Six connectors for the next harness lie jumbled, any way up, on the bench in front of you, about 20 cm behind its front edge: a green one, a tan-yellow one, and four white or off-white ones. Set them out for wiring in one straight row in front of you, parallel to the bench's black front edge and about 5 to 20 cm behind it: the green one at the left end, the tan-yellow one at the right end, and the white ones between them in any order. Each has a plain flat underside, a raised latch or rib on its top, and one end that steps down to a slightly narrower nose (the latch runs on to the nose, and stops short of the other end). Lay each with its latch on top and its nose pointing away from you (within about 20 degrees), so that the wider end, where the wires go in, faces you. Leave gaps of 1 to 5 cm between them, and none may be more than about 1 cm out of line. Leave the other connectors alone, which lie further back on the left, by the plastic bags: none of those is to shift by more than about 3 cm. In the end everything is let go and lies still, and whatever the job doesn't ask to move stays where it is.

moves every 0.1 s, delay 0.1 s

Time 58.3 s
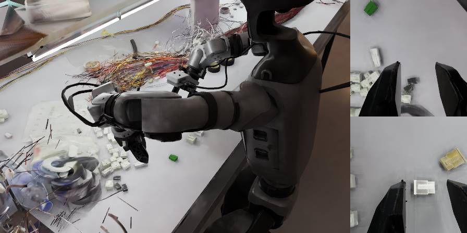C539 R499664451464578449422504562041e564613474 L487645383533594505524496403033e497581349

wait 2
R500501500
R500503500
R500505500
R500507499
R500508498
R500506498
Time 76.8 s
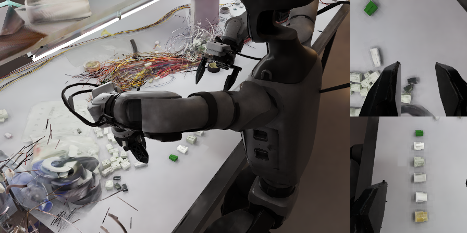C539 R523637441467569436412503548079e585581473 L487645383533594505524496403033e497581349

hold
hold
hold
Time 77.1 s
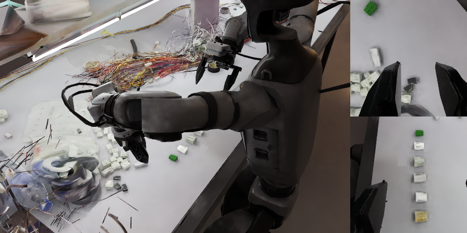C539 R523637441467569436412503548079e585581473 L487645383533594505524496403033e497581349

done
